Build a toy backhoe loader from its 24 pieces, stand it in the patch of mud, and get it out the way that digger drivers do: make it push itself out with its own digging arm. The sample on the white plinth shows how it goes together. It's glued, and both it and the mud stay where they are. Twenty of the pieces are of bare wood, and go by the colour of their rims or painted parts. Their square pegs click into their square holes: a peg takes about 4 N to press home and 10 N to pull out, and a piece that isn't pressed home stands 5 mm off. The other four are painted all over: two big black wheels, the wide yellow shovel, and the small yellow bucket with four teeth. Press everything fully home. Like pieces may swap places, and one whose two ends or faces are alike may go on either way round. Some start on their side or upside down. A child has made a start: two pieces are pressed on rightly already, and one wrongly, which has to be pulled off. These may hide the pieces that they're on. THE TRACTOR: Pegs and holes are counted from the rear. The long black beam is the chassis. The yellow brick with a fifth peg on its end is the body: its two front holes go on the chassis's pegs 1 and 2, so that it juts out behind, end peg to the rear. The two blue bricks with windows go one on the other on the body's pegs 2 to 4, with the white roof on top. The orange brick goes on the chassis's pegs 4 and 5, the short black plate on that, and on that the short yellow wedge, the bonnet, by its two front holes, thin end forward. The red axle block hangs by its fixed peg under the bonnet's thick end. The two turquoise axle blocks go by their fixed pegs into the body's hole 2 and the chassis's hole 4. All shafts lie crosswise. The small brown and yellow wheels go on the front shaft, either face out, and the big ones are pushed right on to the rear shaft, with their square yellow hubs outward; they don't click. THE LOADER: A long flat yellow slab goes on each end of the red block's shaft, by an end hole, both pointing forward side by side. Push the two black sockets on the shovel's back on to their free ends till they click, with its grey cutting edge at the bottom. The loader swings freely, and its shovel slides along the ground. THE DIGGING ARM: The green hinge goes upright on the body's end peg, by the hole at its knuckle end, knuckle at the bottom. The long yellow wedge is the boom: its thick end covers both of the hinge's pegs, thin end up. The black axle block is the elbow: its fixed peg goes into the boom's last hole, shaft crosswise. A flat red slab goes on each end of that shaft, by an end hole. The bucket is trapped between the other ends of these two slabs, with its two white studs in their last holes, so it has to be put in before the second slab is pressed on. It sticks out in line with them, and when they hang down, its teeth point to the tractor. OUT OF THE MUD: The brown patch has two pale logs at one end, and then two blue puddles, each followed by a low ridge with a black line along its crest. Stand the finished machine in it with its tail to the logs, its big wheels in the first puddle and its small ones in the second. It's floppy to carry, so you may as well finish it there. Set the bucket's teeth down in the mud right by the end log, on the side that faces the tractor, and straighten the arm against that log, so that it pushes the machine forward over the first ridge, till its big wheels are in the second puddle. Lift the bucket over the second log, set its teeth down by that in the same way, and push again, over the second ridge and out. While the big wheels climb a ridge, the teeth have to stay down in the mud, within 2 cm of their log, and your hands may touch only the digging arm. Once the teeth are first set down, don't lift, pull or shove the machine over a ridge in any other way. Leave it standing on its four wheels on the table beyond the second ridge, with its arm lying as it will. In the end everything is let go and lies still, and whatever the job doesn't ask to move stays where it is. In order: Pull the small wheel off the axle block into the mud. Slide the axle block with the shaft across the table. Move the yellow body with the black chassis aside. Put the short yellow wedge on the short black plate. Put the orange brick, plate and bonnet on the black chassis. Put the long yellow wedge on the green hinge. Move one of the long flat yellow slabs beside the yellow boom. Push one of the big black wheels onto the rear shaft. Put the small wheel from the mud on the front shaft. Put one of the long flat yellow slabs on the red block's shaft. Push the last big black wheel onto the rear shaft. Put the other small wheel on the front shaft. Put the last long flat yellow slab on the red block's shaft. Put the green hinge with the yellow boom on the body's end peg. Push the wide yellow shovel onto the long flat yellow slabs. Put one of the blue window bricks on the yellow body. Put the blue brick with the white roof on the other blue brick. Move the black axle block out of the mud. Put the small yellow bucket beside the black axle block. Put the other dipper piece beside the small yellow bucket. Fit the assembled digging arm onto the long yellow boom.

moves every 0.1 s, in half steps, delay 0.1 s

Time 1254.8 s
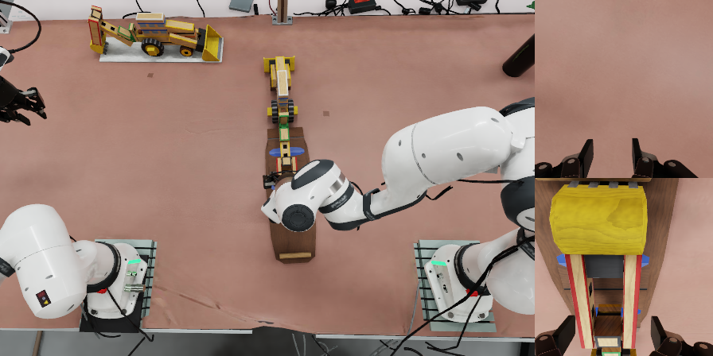C572 R509746332495583556400498495080e599613290 L332701358501600500591499541044e306638242

R526408470510502498500
R526432486510502498500
R524456500508502498500
R520472508508502498500
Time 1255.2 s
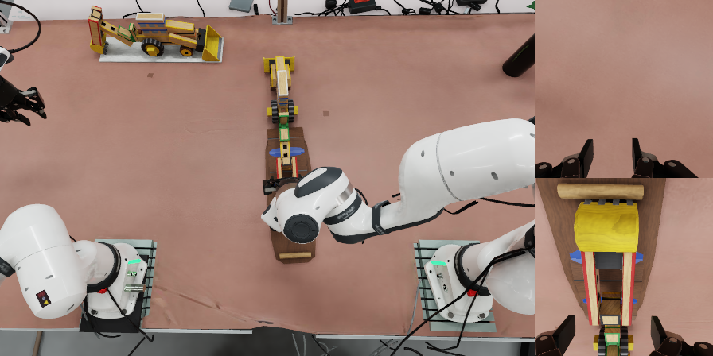C572 R509736325495582557400498494080e604607282 L332701358501600500591499541044e306638242

R518480512506502498500
R514480514506504498500
R512480514506504500500
R510480512506502500500
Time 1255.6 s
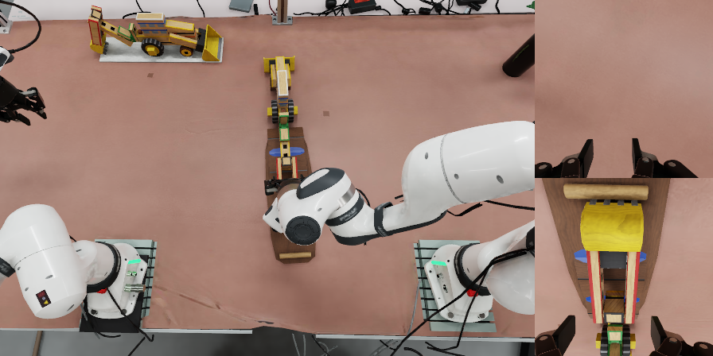C572 R510735325495582557400498494080e605606281 L332701358501600500591499541044e306638242

R508482508
R506488506
R506494502
hold
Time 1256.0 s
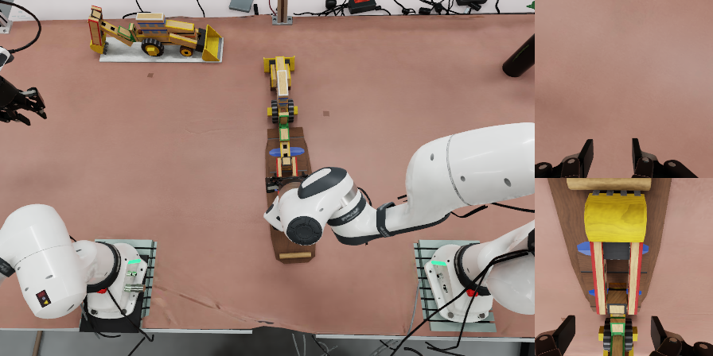C572 R511732326496580560400499495080e606605280 L332701358501600500591499541044e306638242

hold
R498504500
R496504500
R496504500
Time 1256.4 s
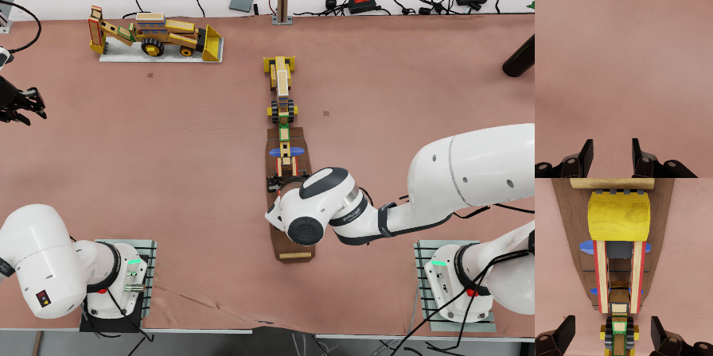C572 R512732326496580560400499495080e607605279 L332701358501600500591499541044e306638242

R496504498
R496504498
R496504498
R496504498
R496504498
R496504498
R496504498
R496504498
R496504498
R496504498
R496502498
R496502500
R496502500
hold
hold
R496498502
R496498502
R496498502
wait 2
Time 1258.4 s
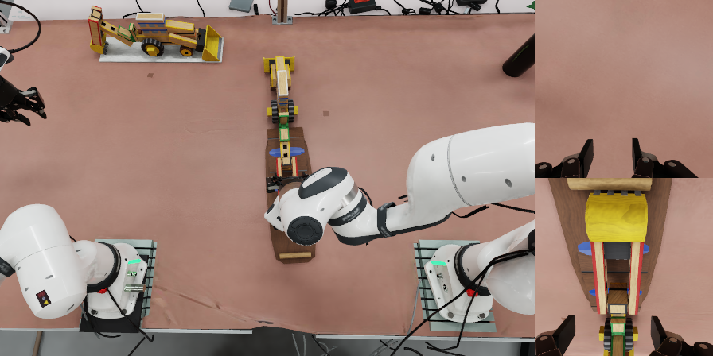C572 R511732326496580559400498495080e607605280 L332701358501600500591499541044e306638242

done
